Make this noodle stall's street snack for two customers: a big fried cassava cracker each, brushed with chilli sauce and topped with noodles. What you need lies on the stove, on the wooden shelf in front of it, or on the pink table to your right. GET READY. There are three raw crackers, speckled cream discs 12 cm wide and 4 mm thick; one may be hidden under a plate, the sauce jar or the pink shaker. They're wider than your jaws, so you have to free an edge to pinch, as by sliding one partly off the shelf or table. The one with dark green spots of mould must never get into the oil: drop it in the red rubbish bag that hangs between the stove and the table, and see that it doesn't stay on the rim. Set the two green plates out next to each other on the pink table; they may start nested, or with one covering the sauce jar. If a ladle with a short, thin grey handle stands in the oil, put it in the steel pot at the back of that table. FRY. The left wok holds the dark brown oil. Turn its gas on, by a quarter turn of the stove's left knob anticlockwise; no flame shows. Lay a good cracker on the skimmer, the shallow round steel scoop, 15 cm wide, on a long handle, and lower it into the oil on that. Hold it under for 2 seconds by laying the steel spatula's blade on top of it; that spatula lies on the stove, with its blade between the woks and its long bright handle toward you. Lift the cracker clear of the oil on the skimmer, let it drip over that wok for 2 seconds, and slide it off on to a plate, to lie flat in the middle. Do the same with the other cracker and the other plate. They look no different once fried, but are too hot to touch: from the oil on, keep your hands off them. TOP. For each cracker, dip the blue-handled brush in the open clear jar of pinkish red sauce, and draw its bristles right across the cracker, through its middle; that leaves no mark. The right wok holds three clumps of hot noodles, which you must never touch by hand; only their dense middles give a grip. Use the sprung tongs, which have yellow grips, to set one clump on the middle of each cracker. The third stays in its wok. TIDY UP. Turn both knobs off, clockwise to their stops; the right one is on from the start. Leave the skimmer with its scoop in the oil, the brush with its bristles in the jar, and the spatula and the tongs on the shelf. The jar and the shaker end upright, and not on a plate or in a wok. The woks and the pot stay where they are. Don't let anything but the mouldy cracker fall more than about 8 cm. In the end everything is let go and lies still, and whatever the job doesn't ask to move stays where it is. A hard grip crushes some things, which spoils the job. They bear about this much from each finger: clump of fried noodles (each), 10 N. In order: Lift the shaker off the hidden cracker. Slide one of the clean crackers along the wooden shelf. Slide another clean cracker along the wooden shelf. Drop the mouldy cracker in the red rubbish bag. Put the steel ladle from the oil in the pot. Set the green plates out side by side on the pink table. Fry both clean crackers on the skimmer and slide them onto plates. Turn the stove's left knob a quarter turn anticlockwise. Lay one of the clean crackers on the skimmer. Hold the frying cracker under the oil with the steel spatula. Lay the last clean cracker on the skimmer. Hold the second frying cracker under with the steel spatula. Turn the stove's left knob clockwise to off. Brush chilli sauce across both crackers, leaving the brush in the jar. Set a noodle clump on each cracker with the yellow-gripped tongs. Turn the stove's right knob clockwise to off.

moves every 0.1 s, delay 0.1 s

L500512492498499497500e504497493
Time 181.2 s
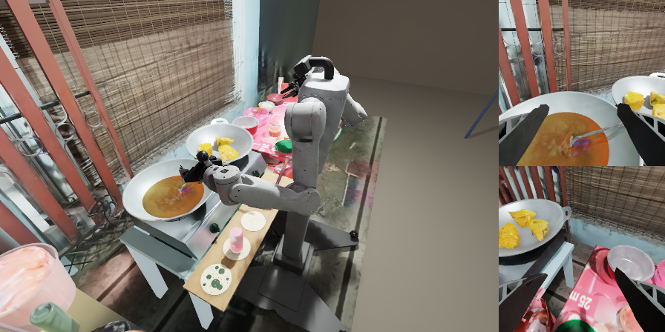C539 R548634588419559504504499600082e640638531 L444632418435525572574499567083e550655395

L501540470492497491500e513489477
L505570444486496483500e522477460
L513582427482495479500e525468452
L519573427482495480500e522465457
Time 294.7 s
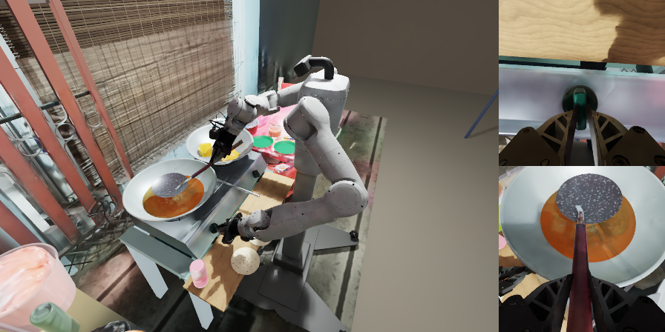C539 R460654443450583477460501592020e525620528 L465711401427557536459506409013e576625368

L500500500514490493506
L500500500527479486500
L499500500535472482500
L499500500539469480500
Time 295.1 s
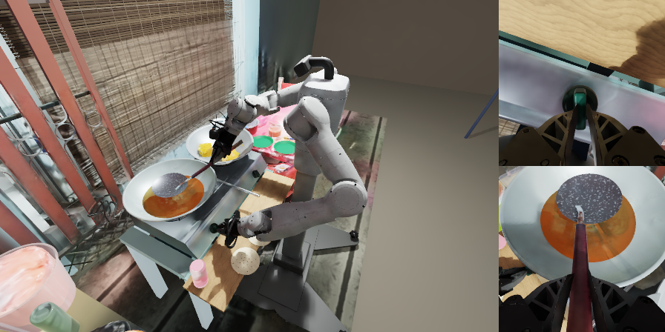C539 R460654443450583477460501592020e525620528 L465711401427558537481535408013e578628371

L499499500540468480500
L499500500539468480500
L499500500535472483500
L499500500530475485500
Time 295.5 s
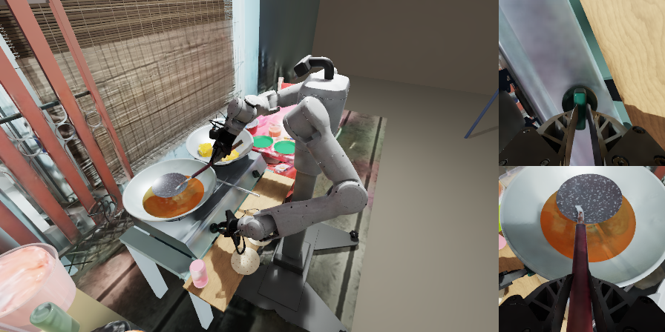C539 R460654443450583477460501592020e525620528 L465711401427558537533577445013e583636382

L499500500522482489500
L499500499515488493500
L499500499510492495500
L499500499507494496500
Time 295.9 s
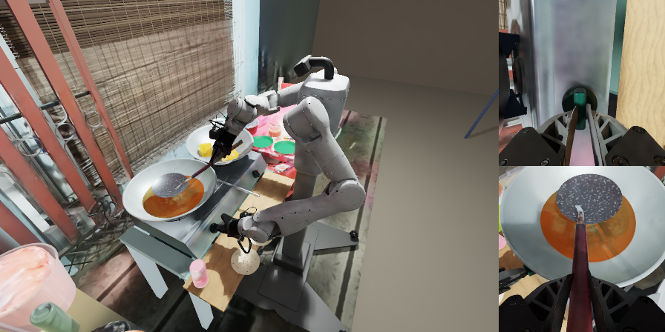C539 R460654443450583477460501592020e525620528 L465711401427557537554582479013e585641389

L499500499504496498500
hold
L499500499500499500520
L499500499500500500520
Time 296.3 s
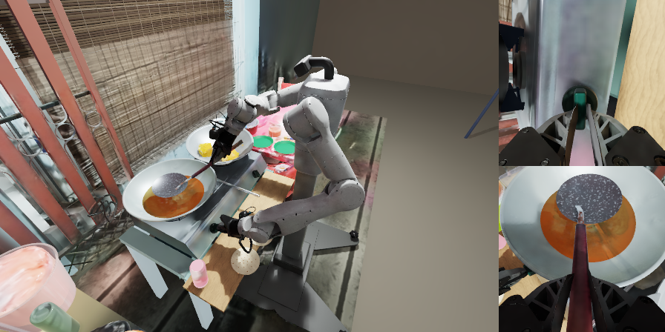C539 R460654443450583477460501592020e525620528 L465711401427557537556581486017e585642391

L500500500500500500513
hold
hold
hold
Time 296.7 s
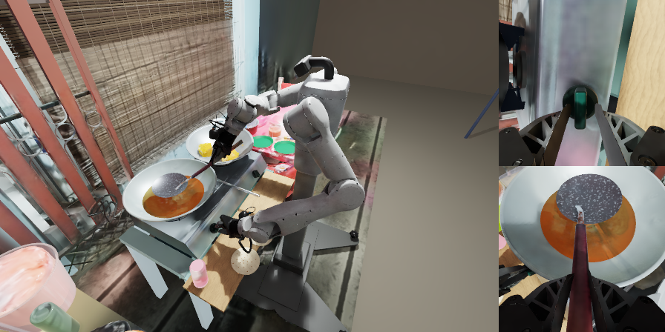C539 R460654443450583477460501592020e525620528 L465711401427557537556581486033e585642391

hold
L504497498
L508493496
L511490495
L509494496
L509494496
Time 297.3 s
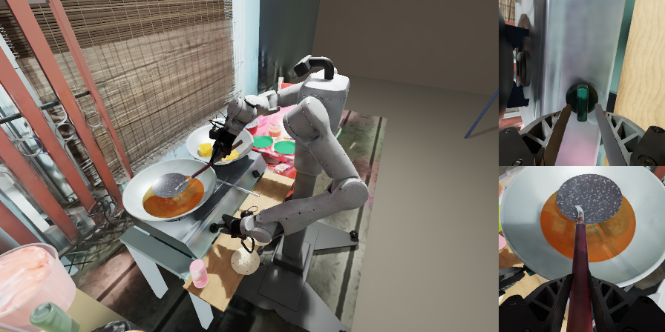C539 R460654443450583477460501592020e525620528 L468708400427557537556581486033e587640390

L509491496
L511490495
L508494497
L504498499
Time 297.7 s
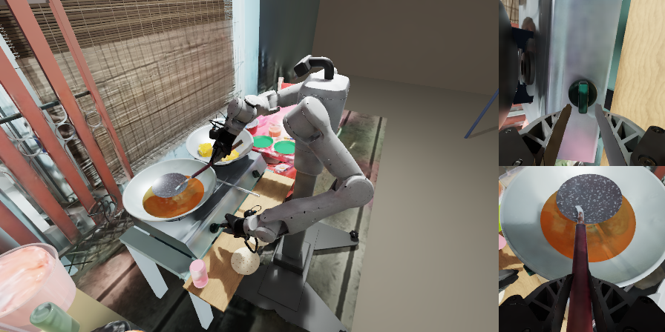C539 R460654443450583477460501592020e525620528 L471705398427557537556581486033e590637390

hold
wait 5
L502501500e501499500
L507504498500500501500e504496499
L516509495500499502500e508491499
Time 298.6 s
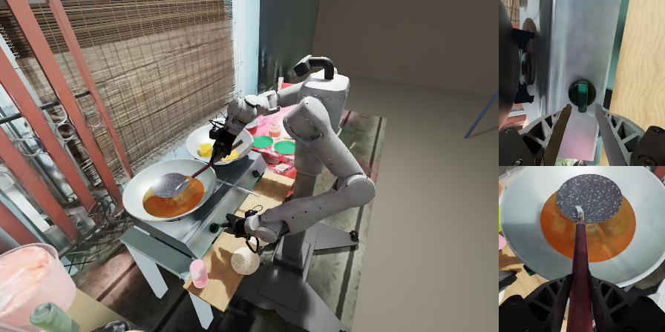C539 R460654443450583477460501592020e525620528 L472704398426556537556582486033e592636390

L526516493500499502500e512487499
L534518491499499502500e514484499
L540518491499499502500e516481498
L546516492500500502500e516479498
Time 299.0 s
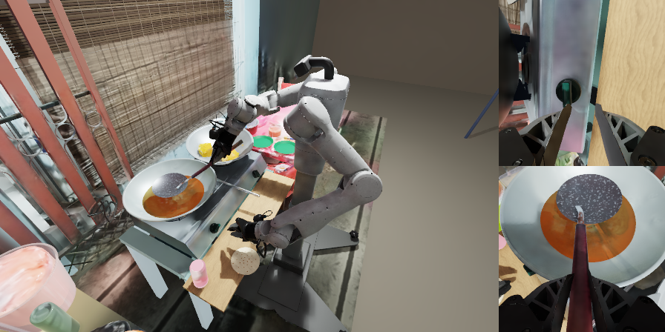C539 R460654443450583477460501592020e525620528 L481708395423552536551585486033e596631390

L550513494501501502500e516478499
L551510495501501502500e515478500
L548507497501501502500e513480500
L543504498501501501500e511482500
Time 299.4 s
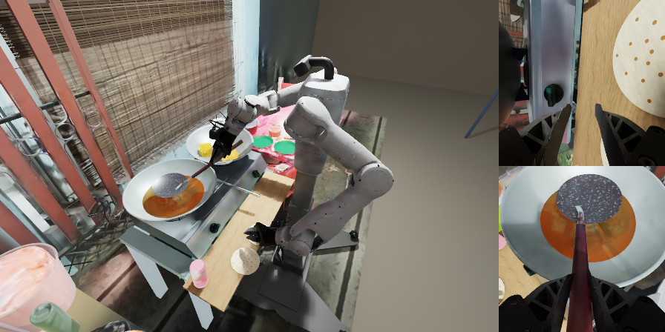C539 R460654443450583477460501592020e525620528 L499711394420547538545588487033e602623389

L534502499500501500500e508486500
L522502499e505491500
L510502500e502497500
L504502500
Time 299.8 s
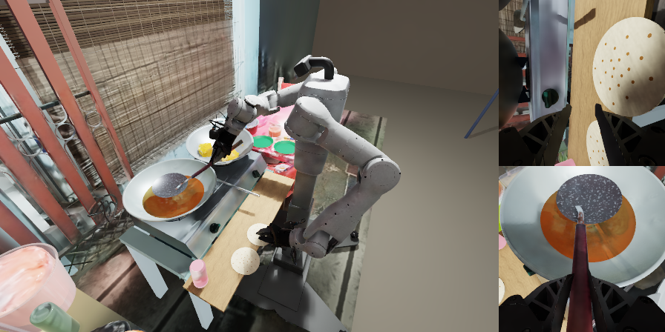C539 R460654443450583477460501592020e525620528 L510711394420546539544589486033e605618390

L502501500
hold
hold
hold
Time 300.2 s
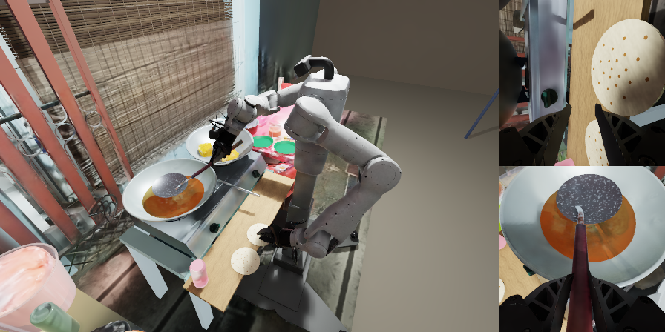C539 R460654443450583477460501592020e525620528 L511711394420546539544589486033e605617390

hold
L503502499501500501500e498501498
L510506497501500502500e497501497
L519510495500499504500e497501496
L529512496499499505500e497501496
L537512498500501505500e497500495
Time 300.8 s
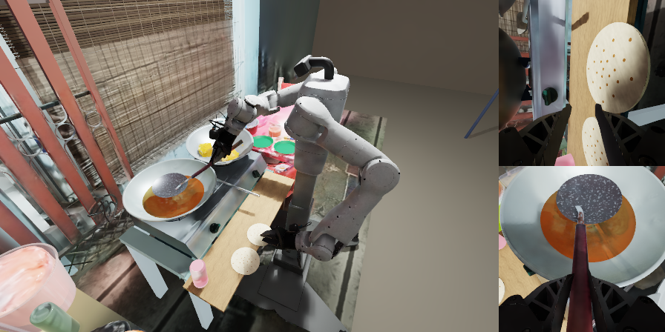C539 R460654443450583477460501592020e525620528 L516713393417541538539591487033e604618388

L541508499500502505500e496500494
L540505500499503504500e497500495
L535503502500504503500e498499496
L523501501500503501500e498500497
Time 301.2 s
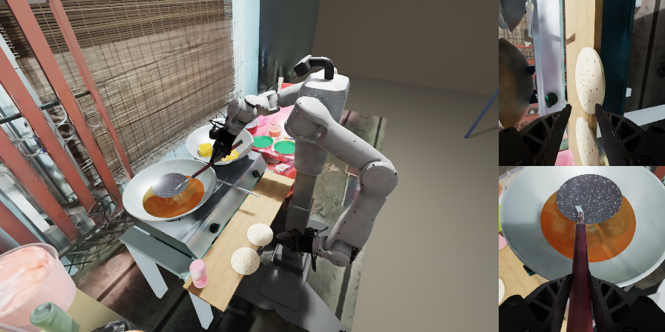C539 R460654443450583477460501592020e525620528 L531715393415534541531594486033e603618387

L508502500e499500498
hold
hold
hold
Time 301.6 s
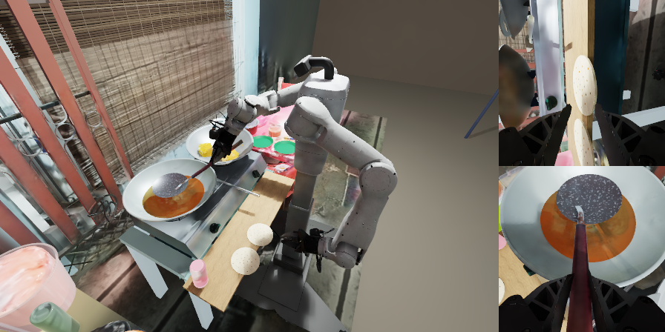C539 R460654443450583477460501592020e525620528 L535715393416534542531594485033e602618386

hold
L497505502
L494510503
L493513504
L492513504
L493512504
